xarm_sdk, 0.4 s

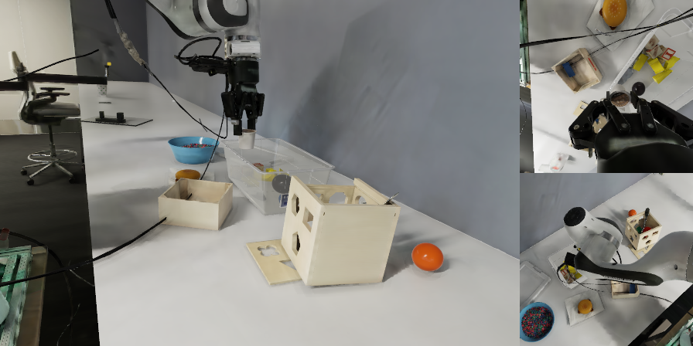R 569 159 180, 0 -16 -99, 89 45 -7, 49. Camera 208 -636 356, 44 85 -31, 90 -44 5
arm.set_servo_cartesian([568.8, 158.6, 180.0, -175.9, 8.5, 117.4])
arm.set_gripper_position(479)

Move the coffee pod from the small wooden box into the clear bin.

arm.set_servo_cartesian([622.6, 195.6, 160.9, -175.6, 7.1, 116.4])
arm.set_gripper_position(95)
